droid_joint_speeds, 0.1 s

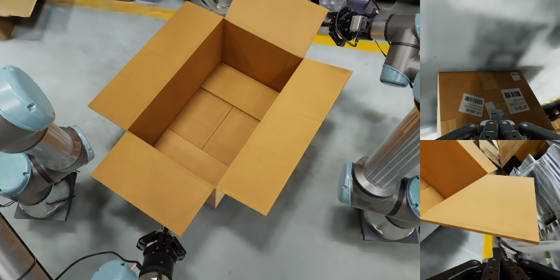R joints 77 -81 129 -171 -40 82, 568 -327 306, 52 66 -54, 77 -9 63, 0. L joints -52 -74 109 -78 -62 -136, -102 130 218, 80 3 -60, 18 94 28, 0. Camera -255 -1 1157, 41 2 -91, 6 -100 0

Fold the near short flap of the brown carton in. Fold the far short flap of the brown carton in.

[0.06, -0.27, 0.01, 0.25, -0.01, 0.01, 1.00, 0.01, -0.20, -0.19, 0.38, 0.00, 0.01, 1.00]
